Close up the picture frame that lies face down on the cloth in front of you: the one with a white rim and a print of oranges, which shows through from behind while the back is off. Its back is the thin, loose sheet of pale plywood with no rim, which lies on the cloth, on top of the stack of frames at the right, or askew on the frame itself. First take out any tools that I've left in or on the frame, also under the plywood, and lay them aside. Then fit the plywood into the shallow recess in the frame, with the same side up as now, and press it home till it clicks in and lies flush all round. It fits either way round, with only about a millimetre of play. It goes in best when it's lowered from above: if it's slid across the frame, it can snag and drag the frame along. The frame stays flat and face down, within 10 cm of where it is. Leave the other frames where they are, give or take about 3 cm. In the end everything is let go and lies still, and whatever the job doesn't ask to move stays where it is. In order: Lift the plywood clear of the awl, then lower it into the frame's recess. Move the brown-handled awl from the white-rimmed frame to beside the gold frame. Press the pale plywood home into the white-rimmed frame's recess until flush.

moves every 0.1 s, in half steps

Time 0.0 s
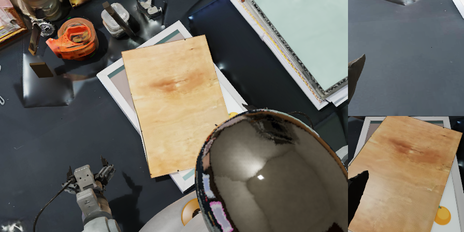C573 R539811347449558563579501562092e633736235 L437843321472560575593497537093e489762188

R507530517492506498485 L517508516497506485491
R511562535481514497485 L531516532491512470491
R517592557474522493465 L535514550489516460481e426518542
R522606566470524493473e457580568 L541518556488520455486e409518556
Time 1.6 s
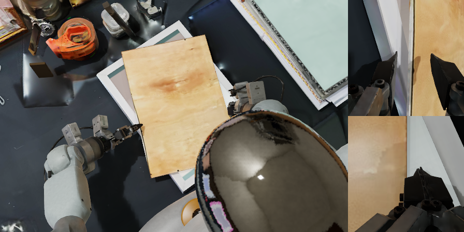C573 R548870372477588541596514525000e613765273 L475864353562561549562423516032e450761247

Re508496506 L496500503e491494509
L494502499
L496502498
hold
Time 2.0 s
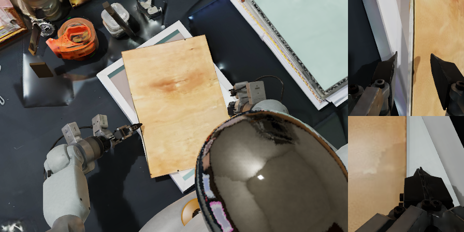C573 R548870372477588541596514525000e613764274 L474864353562561549562424516032e449760248

hold
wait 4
R494504499 L508502506
R488508498 L517506511500502500500
R486512497 L527504512
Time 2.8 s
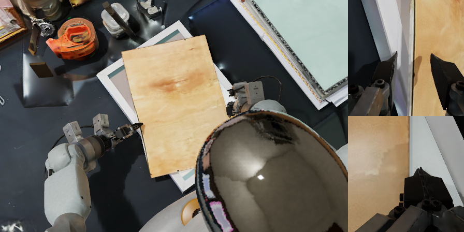C573 R547871373477588541596514525000e613765275 L476865354562561549563424516032e449760249

R490514497e512496524 L531500510
R496510498e520492526 L522484505
R500500500500500500500 L500500500
L500500500500500500500
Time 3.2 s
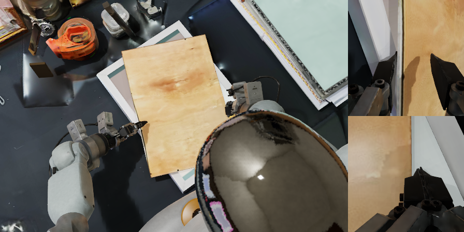C573 R546871373477588541596514524000e614764277 L477865354562561549563424516032e450761249

R496504495 L502504496
R496504498 L513496500
hold
hold
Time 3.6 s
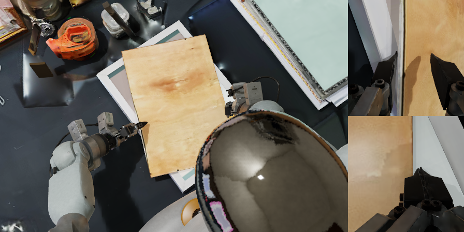C573 R546872373477588541596514524000e614764277 L478865354562562548563424516032e450761248

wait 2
L507488504501500498500
L513476505503500495500
L515456506503500495500
L517440507503500495500
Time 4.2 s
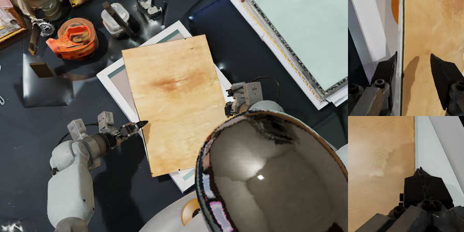C573 R546872373477588541596514524000e613764277 L479860354563561549561423517032e449761245

L523424512505502496500e455484465
L527418512506502494500e438472472
L536420510505506496488
L542422511503504495488
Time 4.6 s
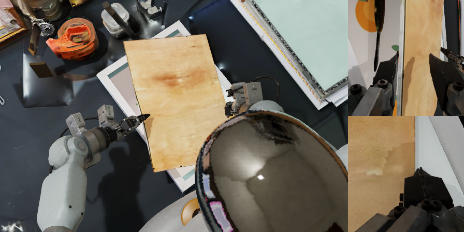C573 R546872373477588541596514524000e613764277 L482846356564558550559421517026e440757239

L547420514504504493484e464476490
L548422512503504495490
L544434512503504495491
L544438512505502496495
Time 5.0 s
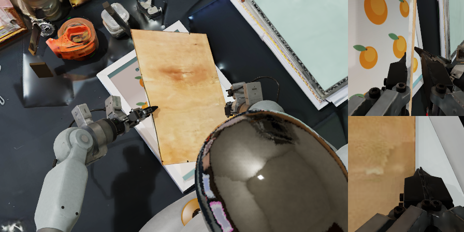C573 R546872373476588541596514524000e613764277 L490833359567555550556418515013e435754237

L525466504503502499486
L513484500501502498488e487490502
L504498497501500498493e488490505
L504496500
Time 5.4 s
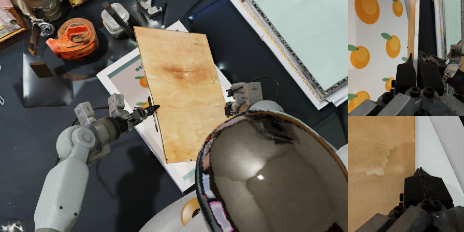C573 R546872373476588541596514524000e613764277 L492831359567555550556418514003e433753237

L504494500
L504494502
L504494502
L504494502
L504494502
L504496502
L504496502
L504496502
L504496502
L504496502
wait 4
R500482500 L490478497
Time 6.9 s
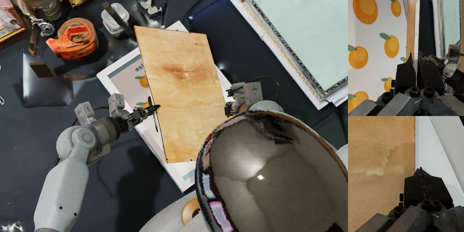C573 R546871372477588541596514524000e614764276 L492829359568554550555418514003e432752236

R503464499 L479456493
R502444505 L450442478499498502498e447458467
R503438511e537482511 L428442464498494504498e434442454
R482436513504502497514e527488521 L408470440499488506498
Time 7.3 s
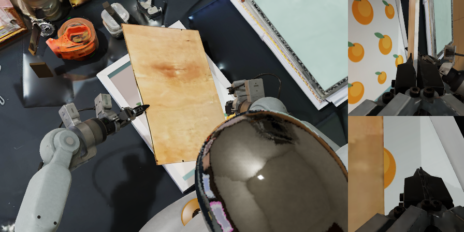C573 R546863371477589540596515523001e616763276 L483817354567553553554417515003e424745228

R464436513505500496508 L405494423500486504498
R418454509505500496513 L403514405496484503498
R400476510506502494507 L398514410496482503498e459430419
R382490505505500496514e430526547 L397510412498482504498e462424427
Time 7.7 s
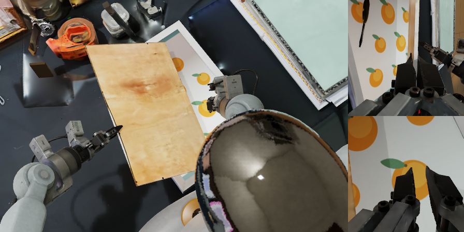C573 R530856372480589542597511523014e608766279 L464817338560553560551417522003e416733212

R392498504504502493511e433520557 L399514408497484505498
R396498508505500491517 L402516407496484503498
R389500504502502492512 L400514406496482503498
R392500506502502492517 L394512410497482505498
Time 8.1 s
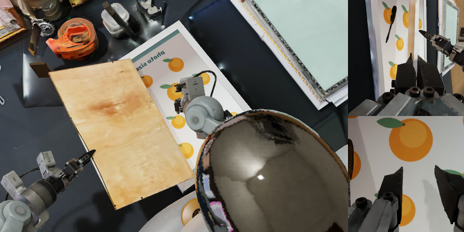C573 R508856371485589543597505522032e591770287 L446817320552553567548417528003e413721199

R392500506504502493511e410504554 L393514407495482504498
R401512507504502493515e417496562 L405514418495484504498
R409524509503502490511 L413516424495486504498
R445542505501502494508 L448512457498492504498
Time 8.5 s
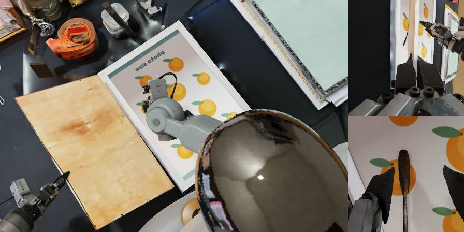C573 R487859371489589544598502521048e574770295 L431818307545553572545417533003e412711192

R478554504e466490539 L473514479495498504498
R511542508e497492532 L490510490
R512514511503500495500 L489508492
R505498512 L488508493
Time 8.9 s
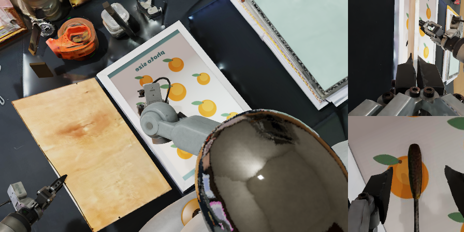C573 R485865371490589544598500521050e570769299 L430819305545554571545417534003e412711192

R504498509 L488508493
R506498510 L489506494
R504496509 L493502496
R505498507 L496502498
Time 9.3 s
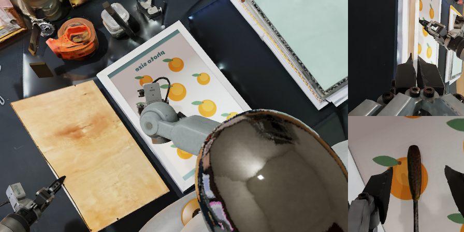C573 R486865371490589544598500521050e570769300 L429819305544555571546418534003e412711192

R503498506
R503498504
hold
hold
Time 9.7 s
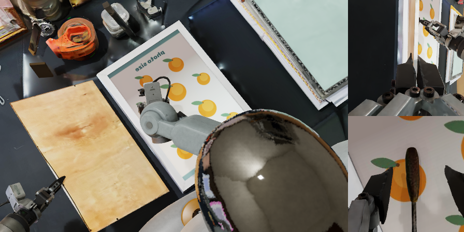C573 R486865372491589544598500521050e570769300 L429819305544555571547418534003e412710192

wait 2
R496510498
R492522498
R489530494
R489528494e489490530
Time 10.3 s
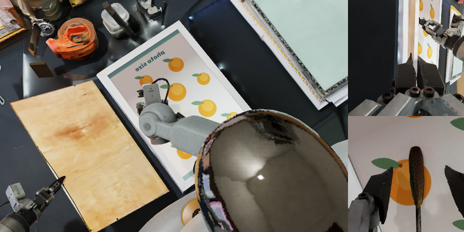C573 R484869371490589544598500520050e568768301 L429819305544555571547418534003e412710192

R494518494500500500492e497492530
R503506504502498496492
R503504499499498497484
R499502497500500500484
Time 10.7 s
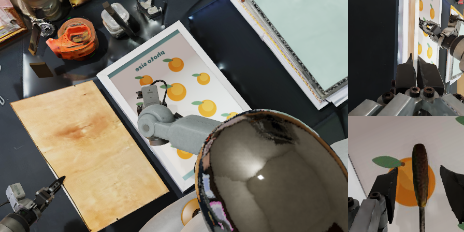C573 R484870372491589545598499521037e568767304 L428819305544555571547418534003e412710192

R499502497500500500484
R500502496500500500484
R499502497498500499484
R499502497500500500485
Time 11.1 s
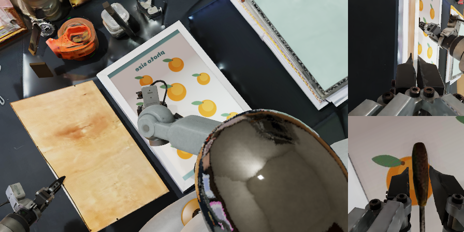C573 R484870371491589545598499521017e568767304 L428819305544555571547418534003e412710192

R498500499500500500488
R500500500500500500490
R500500500500500500494
R500500500500500500494
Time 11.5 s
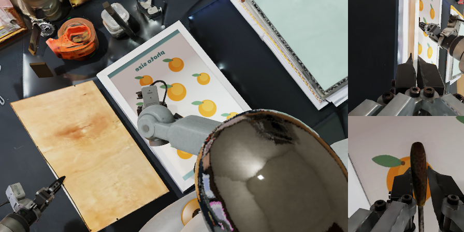C573 R484870371491589545598499521015e568767304 L428819305544555571547418534003e412710192

R500500500500500500494
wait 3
R502474501
R504448502
R535434519501498503490
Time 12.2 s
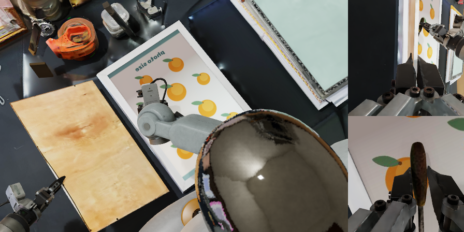C573 R486864371491589544598499521015e572767304 L428819305544555571547418534003e412711192

R570436535501494503490e601492531
R610464549502494501490e621484541 L531498523
R614484554502492501490 L562498544
R619500545500492500490 L598490568
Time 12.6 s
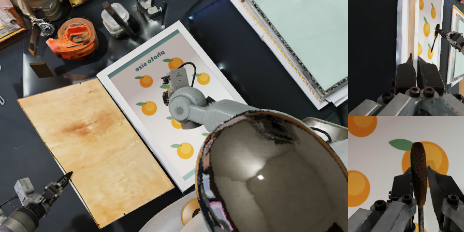C573 R506859380488589544597500526015e593764310 L435821310543557570547419536003e412714193

R621500549500494500490 L606488574
R623500550502494501490 L607486575
R622500551503494499490 L608486573
R626502549501494498490 L608488573
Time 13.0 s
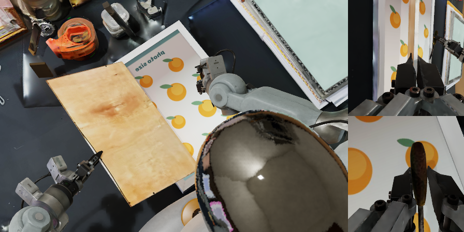C573 R530859390486589544595500530015e612757313 L455820324543556570547419536003e415724198

R623500550500492500490 L608488573502500496498
R627500551501492498490 L608488573e536574535
R628502550501494498490 L606488572e541576538
R624512548501496498490 L607490571
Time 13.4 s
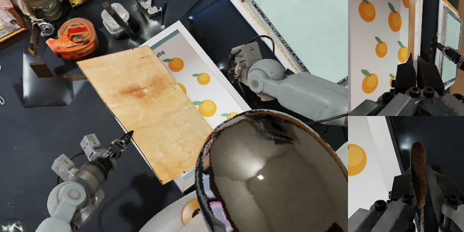C573 R553860399483589543593501536015e626748316 L476820338544556570546419536003e422738206

R623520550501496498490e542454520 L603492571
R584550533e505486516 L601498570501502498498
R549574519 L596508567
R512570499 L560534541e549550540
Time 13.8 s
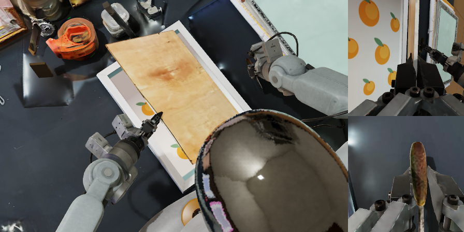C573 R567870405482589543593501537015e627745319 L495820352545555570546418535003e430750217

R508552498 L528554519e541536522
R508522506501500498526 L501544503
R503508504501500498526 L498518499
R500500504500500500522
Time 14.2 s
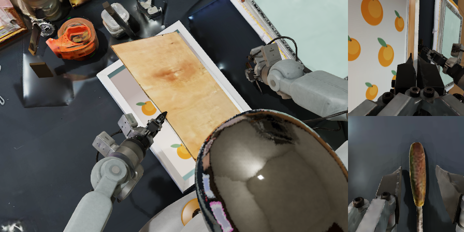C573 R568875405483589542593500537035e624748319 L497827353544556570546419535003e434754219

R501500503500500500508 L504498500
R501498503 L504498500
hold
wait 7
R502478496 L504510502500498500498
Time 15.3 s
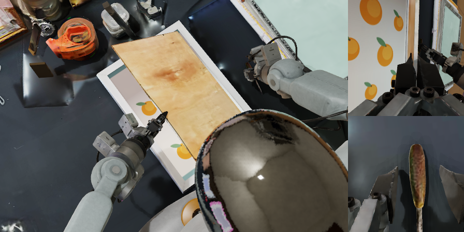C573 R568874405483589542593500537039e625747319 L497827353544555571546418535003e435754219

R503458495 L506520501502496501498
R508434489500498500506 L505524498
R511420479500498500506 L502526496
R529410466502498501522 L496516503
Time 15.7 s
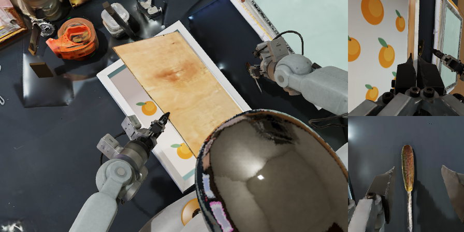C573 R571861402484589542593499537046e635739317 L499830353543555572545418535003e437755219

R539406453501498503519 L495510504
R551408446499498502533 L494504508
R549406447502498501524 L492504511
R541422454502498501526 L492504511
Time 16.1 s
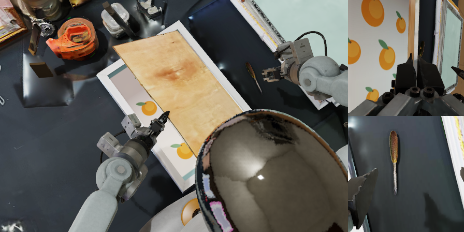C573 R582843393484589543593499537080e650721314 L498831355543555572546418535003e437756221

R530440457499498502516 L490504510
R515468476500500500509 L494506506
R504490493 L497510501501500503498
R495500497 L503510499
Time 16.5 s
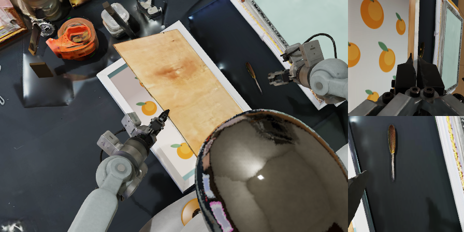C573 R585837389484589543593499537092e654711315 L498831356543554572546418534003e437756222

L504508497502498501498
L504506500
L506504501
L502502501
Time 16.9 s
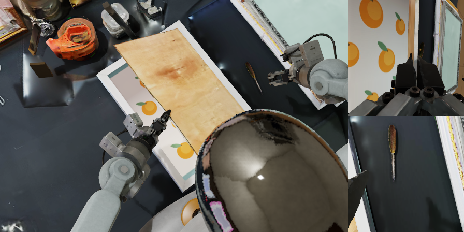C573 R585837389484589543593499537092e654712315 L499832356543554573546418534003e438757222

hold
hold
hold
L490522493494500508518
L479542484487500516518
